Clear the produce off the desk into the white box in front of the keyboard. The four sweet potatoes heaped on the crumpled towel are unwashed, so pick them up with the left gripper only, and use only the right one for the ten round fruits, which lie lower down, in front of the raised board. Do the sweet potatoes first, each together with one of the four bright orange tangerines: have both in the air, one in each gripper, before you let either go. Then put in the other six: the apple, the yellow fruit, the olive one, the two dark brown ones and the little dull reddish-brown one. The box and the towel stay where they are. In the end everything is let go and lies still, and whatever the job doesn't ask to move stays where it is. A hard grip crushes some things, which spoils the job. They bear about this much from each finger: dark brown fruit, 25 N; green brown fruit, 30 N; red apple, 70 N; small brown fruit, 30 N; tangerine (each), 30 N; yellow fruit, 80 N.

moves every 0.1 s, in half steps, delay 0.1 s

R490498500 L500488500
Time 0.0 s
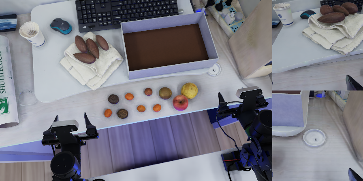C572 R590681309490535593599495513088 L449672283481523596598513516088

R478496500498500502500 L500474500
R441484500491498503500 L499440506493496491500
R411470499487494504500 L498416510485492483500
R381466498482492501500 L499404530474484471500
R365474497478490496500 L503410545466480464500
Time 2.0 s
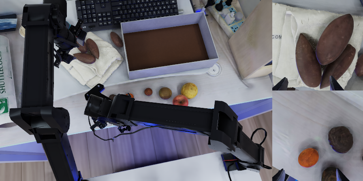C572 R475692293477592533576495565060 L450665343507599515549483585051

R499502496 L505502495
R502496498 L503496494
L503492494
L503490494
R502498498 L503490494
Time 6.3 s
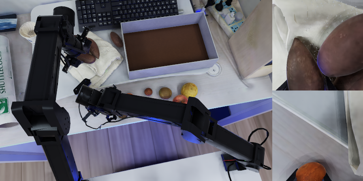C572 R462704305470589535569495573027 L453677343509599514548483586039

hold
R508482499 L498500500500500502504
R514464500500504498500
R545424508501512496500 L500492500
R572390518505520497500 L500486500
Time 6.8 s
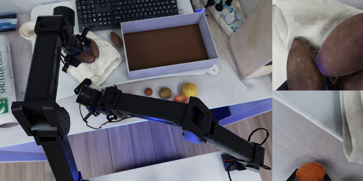C572 R464701304471589534569494572027 L452676344507599515549483586039

R598376533509528495500 L506456503502506502500
R615386540509532493500 L515432505504514503500
R631410542508534491500 L536426512512536512500
R637418543508534491500 L558434518519556521500
R640430550510536491500 L576454531525572531500
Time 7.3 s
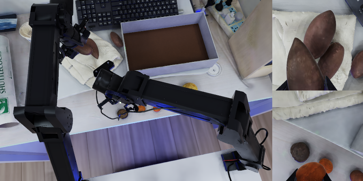C572 R487677311482588543582489556027 L454663347501597523560481577039

R643438553512536492500 L580466542529576535500
R645458565512534492500 L582470552534578538500
R644470575512534492500 L584466557536578541500
R633486589511532494500 L588466557537576543500
R625496598511530494500 L592466558537576545500
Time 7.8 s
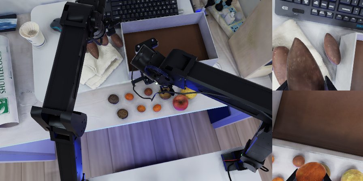C572 R520666326500586551593481532027 L473657357493588546596494526039

R614506608511526494500 L596474555535574546500
R608512616512526492500 L599478553534574548500
R599518620512526492500 L596504547526574553500
R595526622512528490500 L594518542521572556500
R585530622512532490500 L578552531507566556500
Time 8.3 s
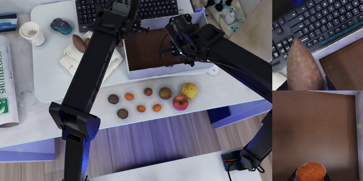C572 R548671354518582554597475506027 L496656367496572569588536467039

R577530622514536488500 L565578525497560552500
R557538607512536488500 L540594515489546539500
R542544590512534490500 L525598508485534528500
R526544563512526492500 L516578503487520514500
R521544544509520493500 L514566500491512507500
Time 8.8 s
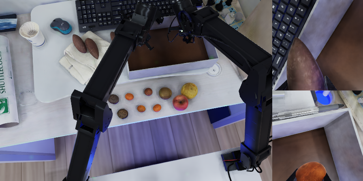C572 R560683378537576553593468481027 L503678369496577563558553439039

R514528527507514495500 L512540502496508499500
R510516516507508497500 L511528504497506495500
R509500510505506497500 L512514502499504496500
R507496507504504499500 L514506500499504494500
R508496503 L514500500501504494500
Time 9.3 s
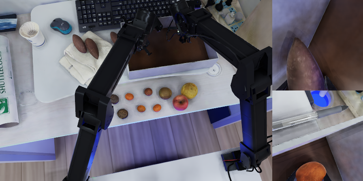C572 R561688381540575553592468476027 L502684369495579561556553436039

R506494501 L514498500501504494500
R506494501 L514498500501504494500
R506494501 L514496500499504494500
R506496501 L514496500
R504496499 L508498499
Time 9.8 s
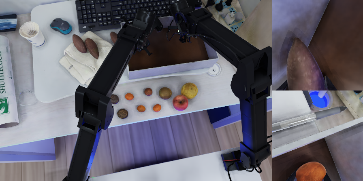C572 R562688381541574553591468475027 L503684370497579562556552436039

R502496498 L503504496
L503506496
hold
hold
hold
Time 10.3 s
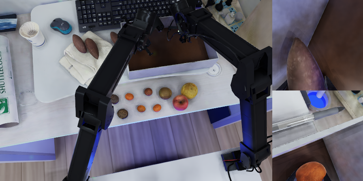C572 R562688381542574553591467474027 L504684369498579561556551435039

hold
hold
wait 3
R500500500500500500514 L500500500500500500514
R500500500500500500512 L500498500500500500512
R500500500500500500508 L499480496500498500508
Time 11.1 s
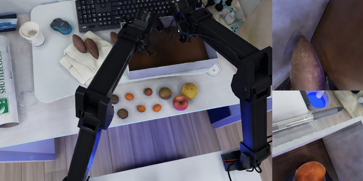C572 R562687381542574553591467474034 L504684369498579561556551435046

L498464489500496498500
L480428476502474490500
L463396467503454480500
R493484495 L439388463507432471500
R488468488 L425408461506420465500
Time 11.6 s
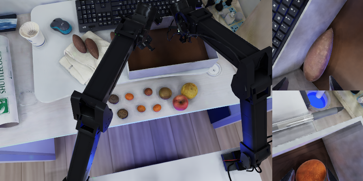C572 R562687381542574553591467474038 L500667365493578562575545452050

R460442461501494504500 L412444457502414464521
R434426434503490507500 L406464454500410464521
R410434408502486511500 L405476451500410464512
R400452394502486511500 L407486450500410464500
R406468385500488510500 L407500448498410465500
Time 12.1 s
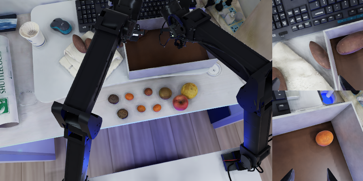C572 R549673368534574558594472480038 L483658357477581553597523506070

R409470381500490510500 L409508448497410467500
R415474378500490510522 L420522456496420473500
R420478375502490511522 L433530464496432477500
R424488372502490511513 L459530479496458487500
R425494370502488511500 L475522490499478494500
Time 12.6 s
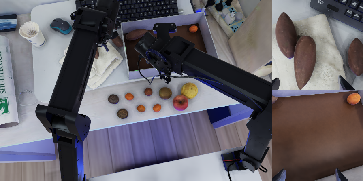C572 R527666338521576562598480491059 L465662350468588535579504562070

R422516375502486511500 L491510494500492498500
R416534382504486513500 L494502497
R411568404504486515500 L494494497
R405592423506486515500 L494494497
R419610454504488513500 L494496497
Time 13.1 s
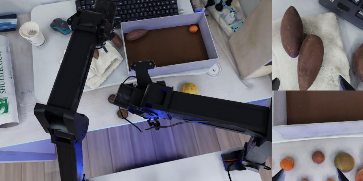C572 R507672310505575566599490504059 L464664349468589533575503566070

R430608472504490511500 L494496497
R454580494503494509500 L496496497
R471556503503496507500 L496498497
R487528508
R493516505
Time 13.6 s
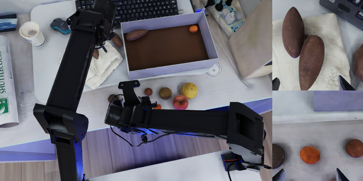C572 R497691305496574567600497509059 L463664349468589533574503567070

R498510502
R500510500
R500510500
R500508500
R500506500
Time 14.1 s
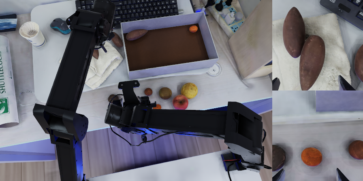C572 R496692305496574567600497509059 L463664349468589533574503567070

R500504500
hold
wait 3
R499512508 L497512504
R496524513 L494524509
R494538521 L493536517
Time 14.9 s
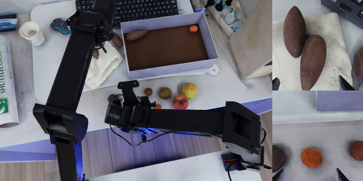C572 R496694306496574568599496510059 L463665349467589532574503567070

R494544523 L492544521
R492540521 L495544519
R491532515 L497540518
R492520509498498502461 L500528514500502498460
R495514505498498502461 L500520510500502498460
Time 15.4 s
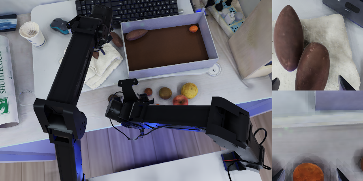C572 R496702311497573568599496509053 L460673351466588532574503567064

R496508501498498500474 L505514507500502498466
R496504497498498500492 L504512503498502500484
R496502497498500502494 L504510503498502500485
R496500497498500502494 L504510503498502500485
R496500497498500502494 L504510503
R496500497498498502504 L504510501
L504510501
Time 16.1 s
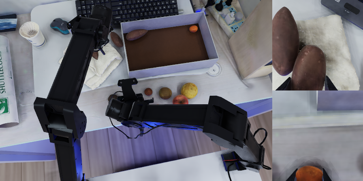C572 R495704312497573568599495510027 L460674352467588533574503567040

L504508501
L504508501
L504506501
L502504500
L502504500
L502504500
L502504500
R505482497498502500500 L502504500500500498504
R509462493498506500500
R540422503498518502500
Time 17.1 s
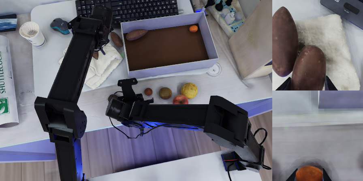C572 R496702311497575566599496510027 L460674353466588534574503567040

R565388513497530504500
R593378526497544504500
R612386533496550501500
R627398540496556499500 L502502498
R632402545496558499500
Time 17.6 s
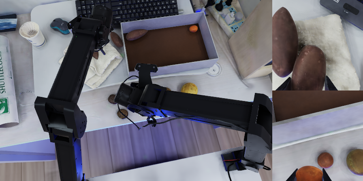C572 R512679315510578561599500484027 L460674353466588534574503567040

R629422564498562500500 L503494496
R626438582496564499500 L505488497
R610472604496560499500 L523450498500514502500
R598498618496556499500 L541414499503528507500
R587530624496550499500 L572394508509554518500
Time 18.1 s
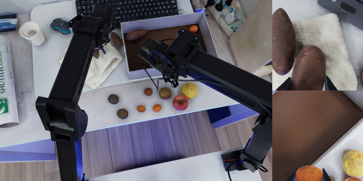C572 R538664335534581548580502440027 L463671353468588534577504563040

R583540623496544501500 L585396514511572528500
R583548611498542502500 L592424518508582536500
R584552601496542499500 L594448522507584540500
R576556578496540499500 L593490524501584541500
R572558557496536499500 L597516525499584542500
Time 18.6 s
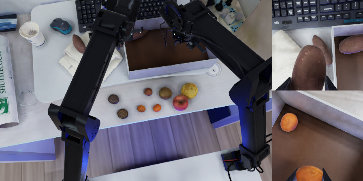C572 R557676363546584530553501415027 L486658356478582553598520509040

R553552533498526500500 L590538521495582540500
R539546523500518498500 L584548518494578537500
R522534512500510498500 L560558516492566533500
R515526507501504496500 L542562513491556529500
R510512502 L520552514495536517500
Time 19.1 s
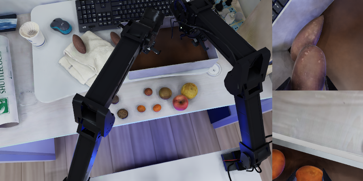C572 R567688370548585520539500408027 L506677359490584554574543447040

R508502503 L508544515498522510500
R508498501 L501520516504510503500
R508496501 L497508516
R508496501 L496506510
R510496502 L497506506
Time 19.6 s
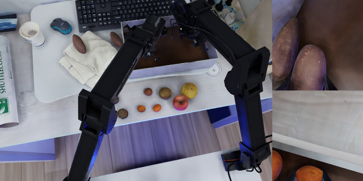C572 R567688370548585521539500408027 L507683360492583554566546440040

R508496501 L497506504
R508498499 L498506502
R506500499 L498506502
L498506502
L496506501
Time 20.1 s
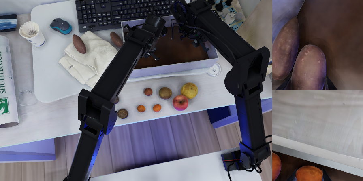C572 R568688370550584521539500408027 L507683360492583555566546440040

L495506503
L498506502
R500498500500500500514 L498504502498500500514
R500498500500500500512 L498504502498500500512
R500498500500500500508 L496484497498498498508
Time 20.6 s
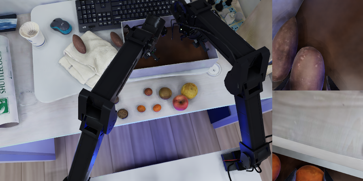C572 R568688370550584521539499408034 L507685360492584554566546440047

L499452492
L488416488508482489500
L474386487515466482500
R494482497 L431378488517442472500
R489466494 L392388492514426466500
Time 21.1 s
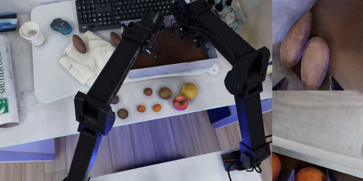C572 R568687370550584521539500408038 L504675358491583554575541449051

R464440463497494504500 L356416486508414465512
R444426434495488503500 L342434477502410466512
R421422403495482507500 L347450470502410466507
R411430388496480511500 L356460464504412464500
R409450377496480513517 L370480468508418467500
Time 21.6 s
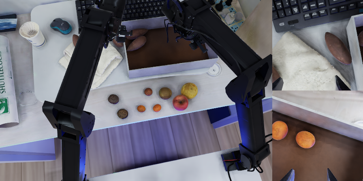C572 R557672358547585525547500411038 L471661356477586546597521510062

R412460374496480513517 L379494471509422471500
R412480370494482513510 L421506487510446479500
R415496368492482513500 L454510498508468487500
R419528369488482510500 L487496504509488493500
R422550371488482510500 L496484501509494497500
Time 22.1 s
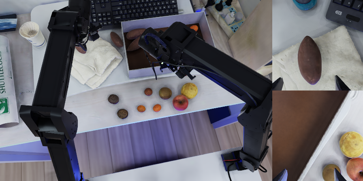C572 R536666329536589529561501421055 L450666353472589536586506551062

R431576379487484508500 L498476502506496499500
R436592386487486506500 L498474502506498499500
R454598403487490504500 L498476500
R468598415489492502500 L498482498
R485580447492496501500 L498482498
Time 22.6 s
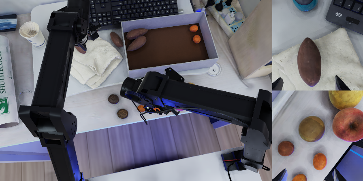C572 R524684303531591526571496430055 L450665353473589537585504552062

R491558470494498501500 L498488500
R494530489 L498494500
R497516491 L498496500
R499508492 L498496500
R499506492 L498496500
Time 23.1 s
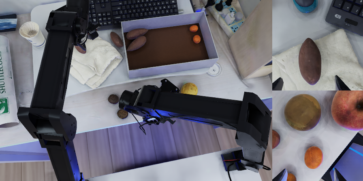C572 R522692298530592526572495431055 L450664353473589538585503553062

R499506492
R499506492
R499506494
R499504496
hold
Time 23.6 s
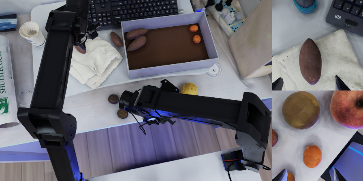C572 R522693298530592524572495431055 L450663353473588538585503553062

hold
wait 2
R502512502 L497512504
R505524505 L497526508
R507538507 L493542515
R508544512 L491552519
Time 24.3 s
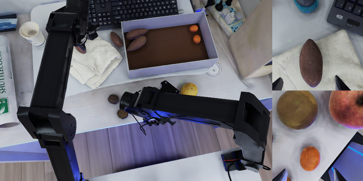C572 R523696297530592524572494431055 L449666353472588538584503553062

R504540511 L493552519
R502532511 L495548517
R501520508502498502464 L500534512500502500460
R503514507502498502464 L501526508500502500460
R501506506500498500476 L503518507498502500471
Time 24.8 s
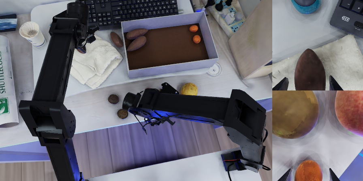C572 R524704299530593524572495431025 L447674356472588539584503554036

R501502506500500500494 L503514505498502500485
R501500504 L502512502498502500485
L502512500498502500485
L502512502
R500498502500500500506 L502512502
L502512500
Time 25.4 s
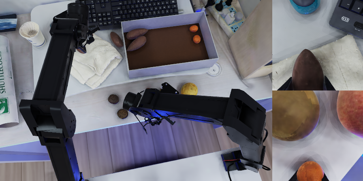C572 R524704299530593524572495431023 L447674356472588539584503554036

L502510500
L502508500
L502508498
L502506498
L502506498
L502504498
L502504498
L502504498
L502504498
hold
R499482504500500500504 L502502498498500500504
R499464506
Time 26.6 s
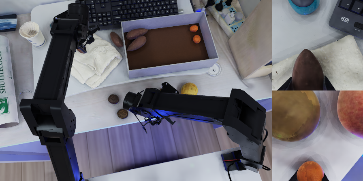C572 R524704300530593523572494431023 L447675357472588539584503554036

R506424525
R515390545
R534374565500500498500 L503500496
R550376573 L503496496
R570388579499500492500 L517474495498504498500
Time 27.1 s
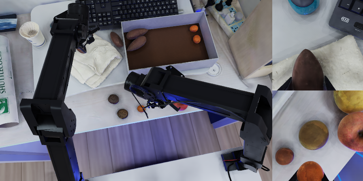C572 R527684310529593523571495430022 L447675357472588539584504554037

R579396584501498492500 L532454491499506496500
R588424594500498490500 L579440487500514490500
R592446603500498488500 L617430489502520486500
R591490613496498485500 L644442488505526483500
R586526616493498483500 L649458485503526480500
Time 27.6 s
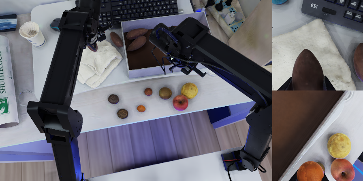C572 R545665332534592521569491428022 L464667355483590539590499544037

R577554606489498482500 L647470484503526480500
R571564595490498484500 L648472487508526479500
R560564575492496488500 L649486485506526479500
R551562561493498491500 L651494485506528477500
R535552542497498493500 L640516485501526480500
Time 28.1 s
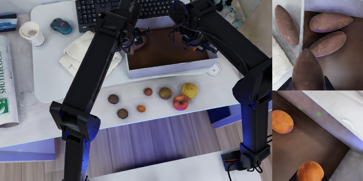C572 R563679353544589511567476430022 L499666350506592539596484522037

R526546529 L628528487499526482500
R513530516 L597542492498520486500
R508522513 L576546497498514489500
R505510509 L548540506501508494500
R503502507 L533534508503506494500
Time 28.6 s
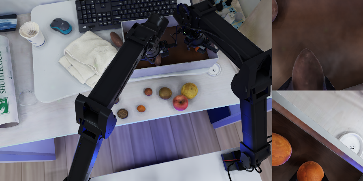C572 R567688358545589509567474431022 L522680346522593530597475507037

R503500505 L518514511505502495500
R503498505 L512504512507502497500
R503498505 L510502512507502497500
R503498505 L511500510505500497500
R501498504 L511500508
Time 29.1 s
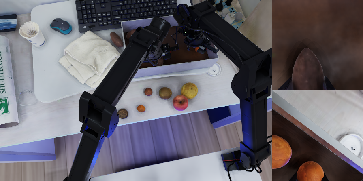C572 R567688358545589510567474430022 L525683347524592530596474505037

L509500506
L509500506
L509498506
L509500506
L509500506
R500498500498500500514 L510498504504502499514
